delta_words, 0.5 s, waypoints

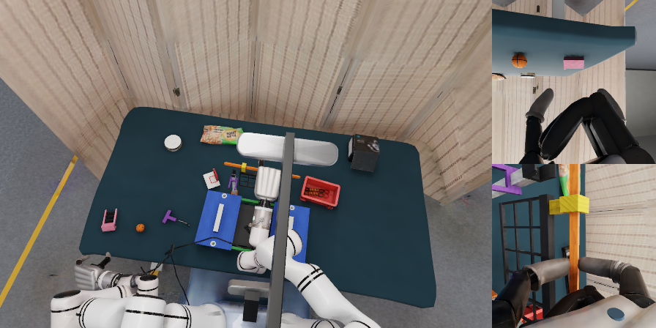R 67 945 474, -8 64 77, 13 -76 64, 7, tips 14 97 110, 5 111 147, -8 77 94, -25 82 78, -43 75 77. L -507 1117 209, -11 43 90, -99 0 -12, 59, tips 24 87 128, 44 137 145, 34 76 79, 51 74 70, 61 80 51. Camera 1205, 2 89 46, 100 -2 0

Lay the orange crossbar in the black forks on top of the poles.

R left 2 down 4 near 10 tipaway 4 tipright 1 close 7t500500500 L right 0 tipaway 0 open 6t500501499i500498500
